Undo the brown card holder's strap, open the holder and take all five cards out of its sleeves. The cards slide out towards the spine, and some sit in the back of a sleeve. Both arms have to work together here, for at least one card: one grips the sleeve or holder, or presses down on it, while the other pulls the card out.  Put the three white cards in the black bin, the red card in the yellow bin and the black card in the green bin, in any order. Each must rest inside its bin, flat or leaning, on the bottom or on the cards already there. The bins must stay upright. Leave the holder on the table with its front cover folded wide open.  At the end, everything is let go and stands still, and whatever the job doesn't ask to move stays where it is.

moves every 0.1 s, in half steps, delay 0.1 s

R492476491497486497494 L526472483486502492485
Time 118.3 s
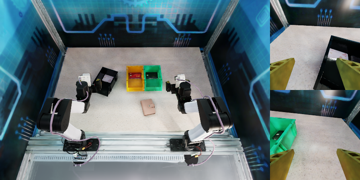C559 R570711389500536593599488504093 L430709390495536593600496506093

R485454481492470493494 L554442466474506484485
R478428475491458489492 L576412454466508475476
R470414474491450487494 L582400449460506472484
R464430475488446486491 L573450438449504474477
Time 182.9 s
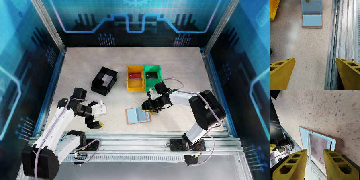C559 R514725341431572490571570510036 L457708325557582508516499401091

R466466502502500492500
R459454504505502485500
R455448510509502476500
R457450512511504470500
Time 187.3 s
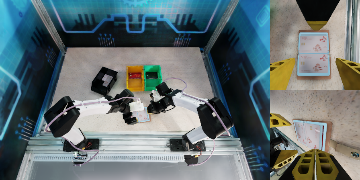C559 R522723336441581491580559512000 L505722335555583507515499401091

L503500503
L501500502
hold
hold
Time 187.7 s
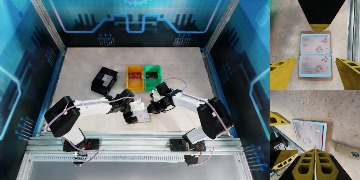C559 R522723336441581491580559512000 L506722336555583509517500401091

hold
R495516503 L506510500499502498500
R491530503 L514516502
R489540501 L516518503501502496500
R492550493495500496500 L518518503
R498552487493500494500 L520514504502500494500
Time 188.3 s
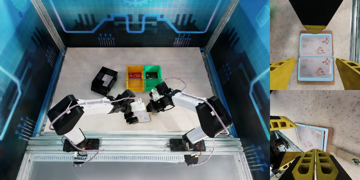C559 R520725339440580494579560513000 L508725336555583509516500401091

R498548485493498494500 L518516503
R499544483495498494500 L514514502
R501538482495498494500 L510508503
R504532480493498494500 L506502502
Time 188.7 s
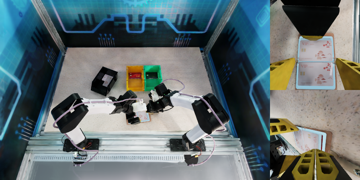C559 R519728340439579495578561513000 L510727337556582509516500401091

R510532482493498494500
R514534481492498493500
R520538481492498493500
R519536479492498493500
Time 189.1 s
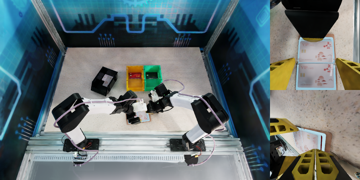C559 R519729340439579495578561512000 L510727337557582509516500401091

R516532480493496494500
R516532480494496492500
R516532480494496492500
R516532480492496491500
R515532479492496491500
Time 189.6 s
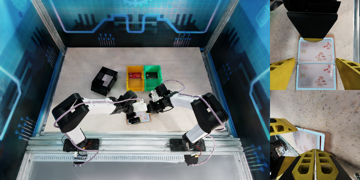C559 R519729340439579495578562512000 L510727337557582509516500401091

R516532480492498491500
R516530480493498489500
R516530480493498488500
R518530480493498488500
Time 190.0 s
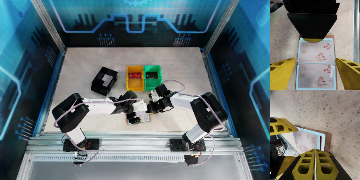C559 R519729340437578494577563513000 L510727337557582509516500401091

R518530480493498488500
R518530480493500488500
R518530480493500488500 L498504499
R518530480493500488500 L498508499
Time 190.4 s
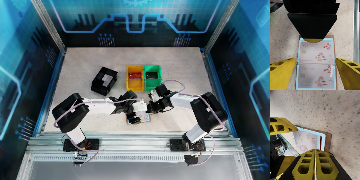C559 R519729340437578494577563514000 L510727337557582510516500401091

R518530480493500488500 L498506499
R518530480493500488500 L496508499
R518530480491500487500 L494512498
R518530480491500487500 L493514496497500503500
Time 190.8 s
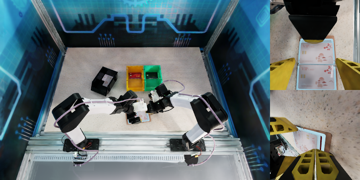C559 R519729340437578494576563514000 L511727337558581510516501401091

R518528480493500488500 L491518495496500505500
R518530480491500487500 L491520495496500505500
R518530480491500487500 L491518495496500505500
R518530480491500487500 L491514495
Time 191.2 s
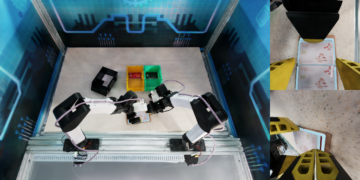C559 R519729340437578494576563514000 L511728337557582509516500401091

R518530480491500487500 L493510496
R518530480491500487500 L493508496
R518530480493500488500 L493508496
R518530480491500487500 L493508496
R518530480491500487500 L493508496
R518530480491500487500 L493508496
R518528480491500487500 L493508496
R518530480491500487500 L493508496
R518530480491500487500 L495506496
R518530480491500487500 L495506496
R518530480491500487500 L496504499
R518530480491500487500 L496504499
R518530480491500487500 L497504497
R518530480491500487500 L497504497
R518530480491500487500 L496504499
R518528480491500487500 L497504497
R518530480491500487500 L497504497
R518530480491500487500 L496504499
R518530480491500487500 L497504497
R518530480491500487500
R518530480491500487500
R518530480491500487500
R518528480491500487500
R518530480491500487500 L497504497
R518530480491500487500 L492506498
R518530480491500487500 L492506498
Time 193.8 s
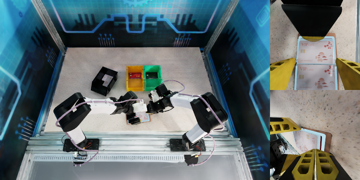C559 R519729340437578494576563514000 L510729337556582509517500401091

R518530480491500487500 L492504498
R518530480491500487500 L495504496
R518528480491500487500 L495504494
R518528480491500487500 L495504494
R518528480493500488500 L495504496
R518530480491500487500 L492504498
R518528480491500487500 L493504496
R518530480491500487500 L495504496
R518530480491500487500 L495504494
R518530480491500487500 L491506495497500503500
R518530480491500487500 L489508495
R518530480491500487500 L489508495
R518530480491500487500 L489508495
R518530480491500487500 L489508495497500503488
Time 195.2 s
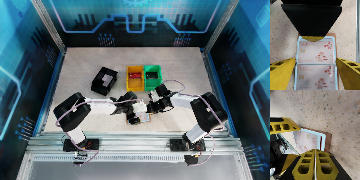C559 R519729340437578494576563514000 L510729337556582509517500401091

R518530480491500487500 L489508495497500503488
R518530480491500487500 L489508495497500503493
R518530480491500487500 L489508495
R518530480491500487500 L490508493
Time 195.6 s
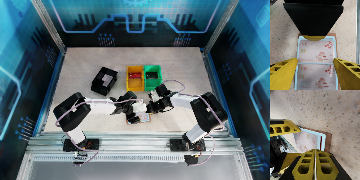C559 R519729340437577494576563514000 L510729337557582510517500401081

R518530480491500487500 L492508493
R518530480491500487500 L492508493
R518530480491500487500 L490508493
R518530480491500487500 L491508495
R518530480491500487500 L492508493
R518530480491500487500 L492508493
R518530480491500487500 L492508493
R518530480491500487500 L489508495
R518530480491500487500 L489508495
R518530480491500487500 L489508495
R518530480493500488500 L492508493
R518530480491500487500 L492508493496500505511
R519530479491500487500 L492508493496500505511
R519530479491500487500 L492508493496500505506
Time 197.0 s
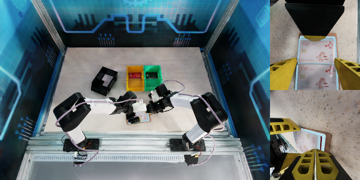C559 R519729340437577494576563514000 L510729338557582510517500402091

R518530480491500487500 L492506493
R518530480491500487500 L492506493
R519530479491500487500 L493506494
R518530480491500487500 L493506494
R518530480491500487500 L493506494
R518530480491500487500 L497498497
R518530480491500487500 L500490500
R518530480491500487500 L502484499502502501500
R518530480491500487500 L509478498506504495500
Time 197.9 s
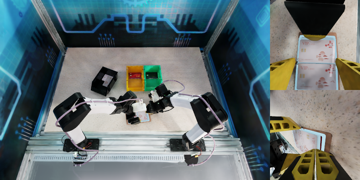C559 R519729340437577494576563514000 L509730337556583509518499402091

R519530479491500487500 L512474502509504492500
R519530479491500487500 L517472507509502490500
R518530480491500487500 L517472507509502490500
R519530479491500487500 L517472507507502490500
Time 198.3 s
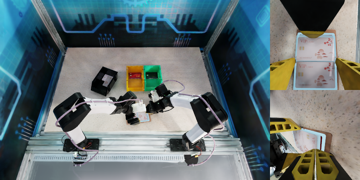C559 R519729340437577494576563514000 L508730336554584508517499401091

R519530479491500487500 L517472507507502490500
R518530480491500487500 L517472507507502490500
R518530480491500487500 L517472507507502490500
R519530479492500485500 L515474506507500490500
R518530480492500485500 L514474510507500490500
R518530480491500487500 L516478511507500492500
R519528479491500487500 L516482511507500492500
